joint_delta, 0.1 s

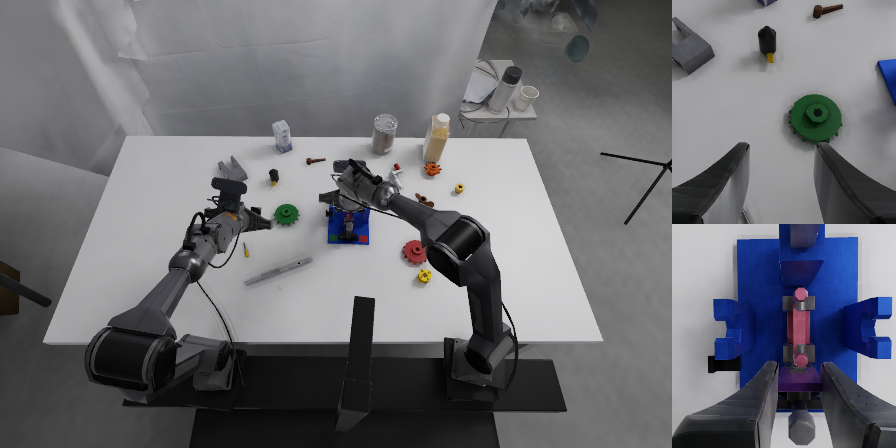R joints 57 121 -97 -14 61 51, 383 -20 108, 32 -2 -95, -6 -100 -1, 25. L joints -10 68 -38 -9 16 10, 330 232 173, 73 -16 -67, -22 -98 -1, 35. Camera -173 38 927, 52 -2 -85, -1 -100 2

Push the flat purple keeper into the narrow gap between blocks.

R500507515496482503475 L500500500499500500499
